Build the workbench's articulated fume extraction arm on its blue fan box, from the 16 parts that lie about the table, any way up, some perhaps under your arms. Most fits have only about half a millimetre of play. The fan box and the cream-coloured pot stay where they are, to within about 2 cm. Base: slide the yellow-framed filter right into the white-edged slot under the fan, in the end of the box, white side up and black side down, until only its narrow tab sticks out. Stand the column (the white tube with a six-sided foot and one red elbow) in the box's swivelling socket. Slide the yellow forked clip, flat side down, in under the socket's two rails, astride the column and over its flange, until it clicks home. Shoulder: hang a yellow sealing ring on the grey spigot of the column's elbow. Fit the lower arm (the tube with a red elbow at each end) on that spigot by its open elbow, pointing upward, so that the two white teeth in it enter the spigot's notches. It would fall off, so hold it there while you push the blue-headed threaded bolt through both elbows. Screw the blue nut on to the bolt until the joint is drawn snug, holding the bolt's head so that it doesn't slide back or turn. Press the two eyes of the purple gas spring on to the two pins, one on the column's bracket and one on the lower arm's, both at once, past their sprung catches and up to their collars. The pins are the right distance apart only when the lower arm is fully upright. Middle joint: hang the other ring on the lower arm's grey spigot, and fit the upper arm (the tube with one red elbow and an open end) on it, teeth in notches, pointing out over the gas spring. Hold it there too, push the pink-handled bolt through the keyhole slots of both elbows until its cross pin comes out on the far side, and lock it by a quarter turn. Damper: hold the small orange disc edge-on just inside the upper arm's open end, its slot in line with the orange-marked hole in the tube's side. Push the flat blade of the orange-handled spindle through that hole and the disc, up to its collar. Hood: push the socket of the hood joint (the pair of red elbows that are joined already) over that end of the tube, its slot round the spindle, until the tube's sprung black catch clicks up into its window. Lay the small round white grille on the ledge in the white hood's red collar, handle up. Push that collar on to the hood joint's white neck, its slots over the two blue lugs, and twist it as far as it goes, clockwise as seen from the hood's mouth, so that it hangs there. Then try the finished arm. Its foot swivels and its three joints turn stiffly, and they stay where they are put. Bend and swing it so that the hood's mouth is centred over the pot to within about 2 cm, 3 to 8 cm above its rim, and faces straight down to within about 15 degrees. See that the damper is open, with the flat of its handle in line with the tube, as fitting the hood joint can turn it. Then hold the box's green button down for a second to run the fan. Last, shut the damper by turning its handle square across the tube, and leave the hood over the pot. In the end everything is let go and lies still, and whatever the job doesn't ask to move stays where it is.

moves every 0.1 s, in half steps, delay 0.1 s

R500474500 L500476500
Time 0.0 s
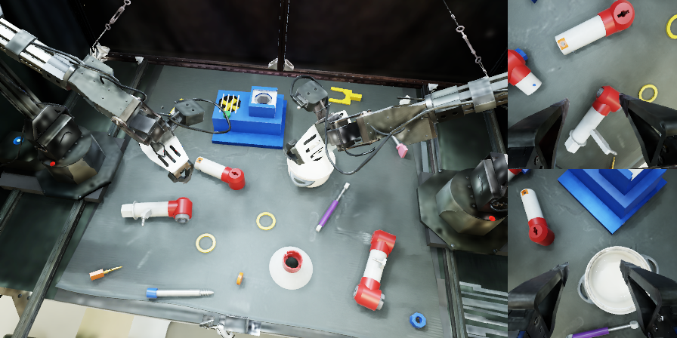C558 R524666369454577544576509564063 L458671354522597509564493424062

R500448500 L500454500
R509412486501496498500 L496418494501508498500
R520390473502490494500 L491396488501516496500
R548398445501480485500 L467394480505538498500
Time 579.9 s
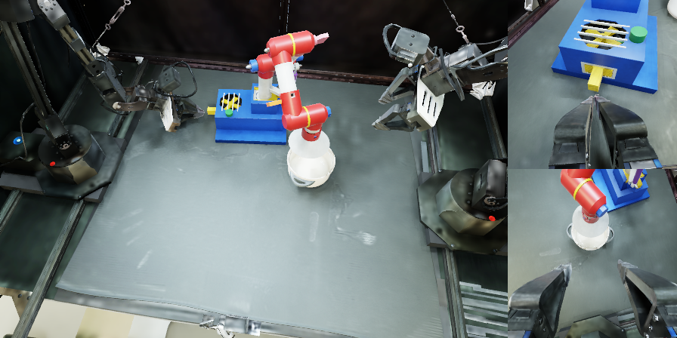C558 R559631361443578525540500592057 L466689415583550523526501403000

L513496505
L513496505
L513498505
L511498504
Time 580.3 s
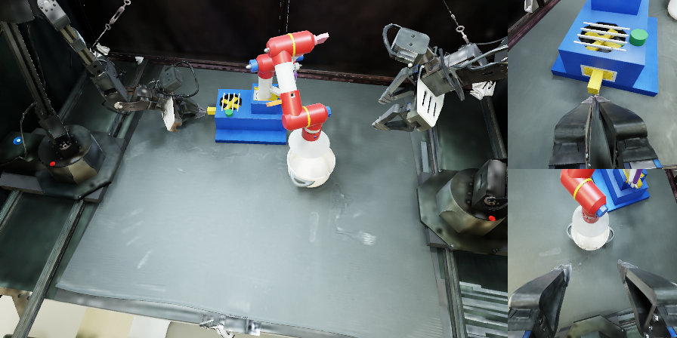C558 R559631361443578525540500592057 L467689415583550523526501403000

L509498503
L507500505
L507498505
L504500501
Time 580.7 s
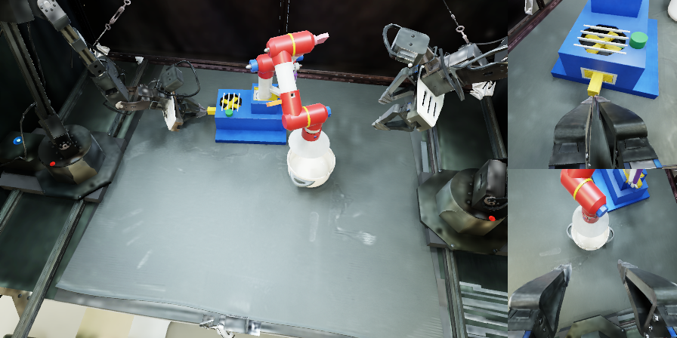C558 R559631361443578525540500592057 L468689416583550523526501403000

hold
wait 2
L489492500500498500540
L478482503500498500540
L477468498501502498529
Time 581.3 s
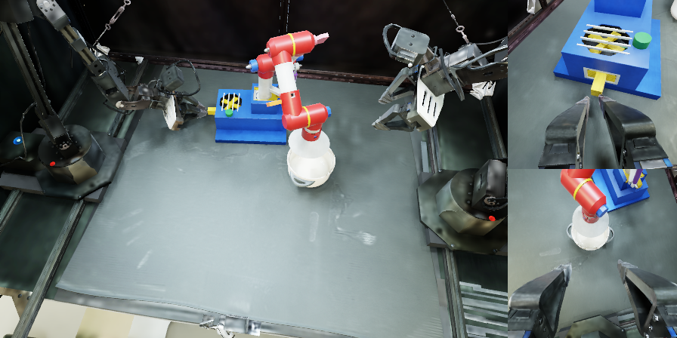C558 R559631361443578525540500592057 L467688416583550524527501404021

L476462502500502500509
L496450501502502501500
L514440497506504502500
L536420496510506502500
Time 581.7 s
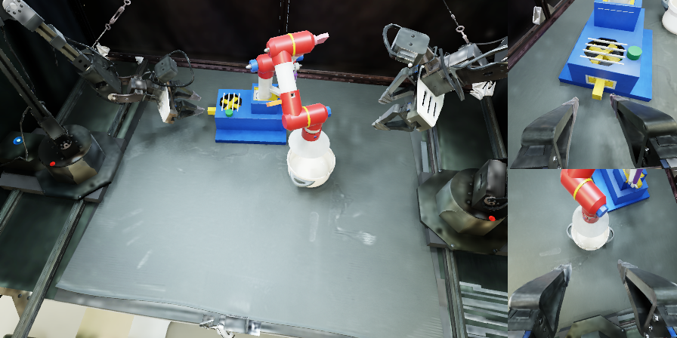C558 R559631361443578525540500592057 L466681416584549523526501403039

L544406495513506498500
L553394487517504495500
L560388481517504493500
L561384467512504491500
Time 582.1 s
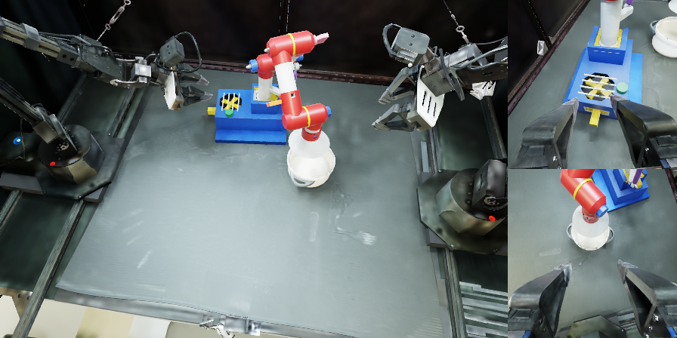C558 R559631361443578525540500592057 L474665414585547523522508403039

L556384457509504488500
L547384447505504487500
L539386440500506487500
L529386432496506488500
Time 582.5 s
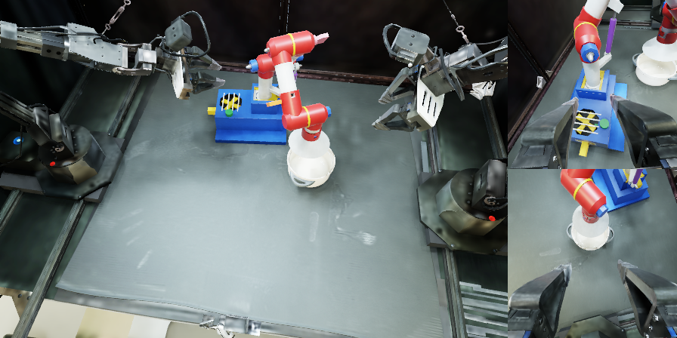C558 R559631361443578525540500592057 L484645405589540522520511403039

L521386429496506488500
L511386428494506487500
L503390427492506487500
L495404438493506489500
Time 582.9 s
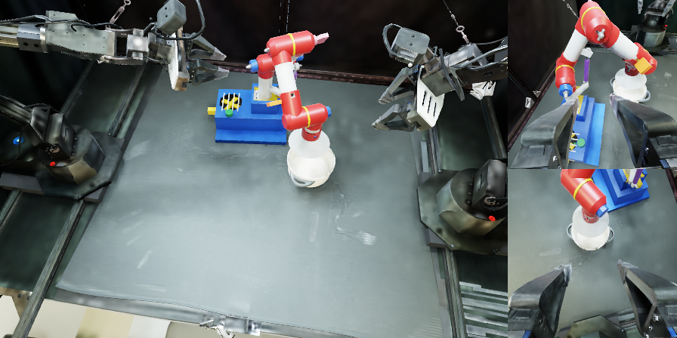C558 R559631361443578525540500592057 L487626392592535516516504401039

L492416446495506490500
L488438462494504494500
L490450469496504494500
L495470485
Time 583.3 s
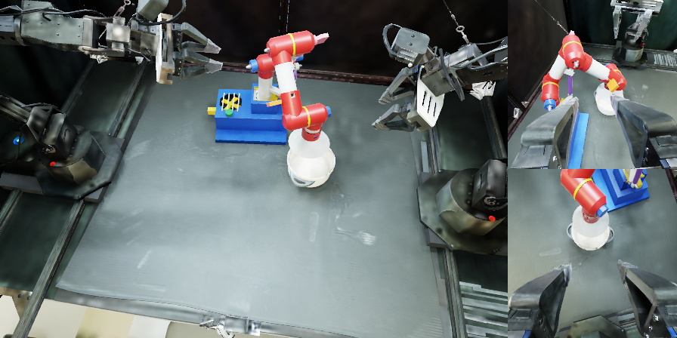C558 R559631361443578525540500592057 L486614382594531511512499401039

L499482496
L501490503
L501492504
L501492503
